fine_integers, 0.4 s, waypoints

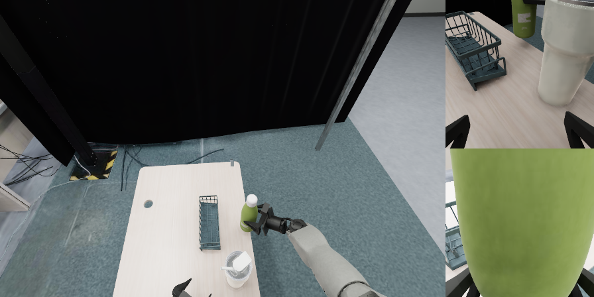R 575 -62 149, 44 84 -32, 88 -47 -1, 71. L 303 144 127, 77 -52 -36, -56 -83 0, 88. Base. Camera 158 59 1069, 66 0 -75, 0 -100 0
57538,-6172,14873,-18526,-10971,-13149,7064,30334,14437,12714,22492,-6875,15430,8808,0,0,0

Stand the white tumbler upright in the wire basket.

57538,-6172,14873,-18526,-10972,-13149,2936,26287,11412,11119,19869,-7268,16606,8950,0,0,0
